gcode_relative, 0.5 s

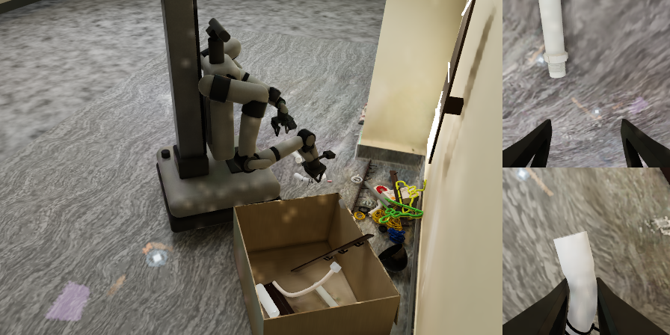R 436 -150 121, 29 6 -95, 23 -97 1, 23. L 434 299 115, 0 0 -100, -98 -20 0, 58. Base. Camera -334 -1612 1297, 25 79 -56, 95 -30 0

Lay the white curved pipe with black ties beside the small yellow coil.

T1 G91 G1 X-2.8 Y-44.2 Z7.4 A1.0 B0.1 C-13.2 S0.0
T2 G91 G1 X-0.1 Y0.1 Z-1.1 A-0.1 B-0.1 C0.0 S57.6
